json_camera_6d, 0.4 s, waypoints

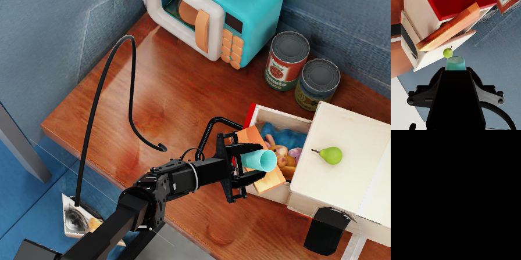R 87 45 788, 88 -19 43, -16 -98 -10, 30. Camera 915, 0 -41 -91
{"arm": {"position": [0.087, 0.045, 0.788], "rotation": [-0.442, -0.023, 0.897, -0.161, -0.981, -0.105], "gripper": 0.030}}

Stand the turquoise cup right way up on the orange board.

{"arm": {"position": [0.095, 0.046, 0.789], "rotation": [-0.252, 0.191, 0.949, -0.348, -0.933, 0.096], "gripper": 0.023}}
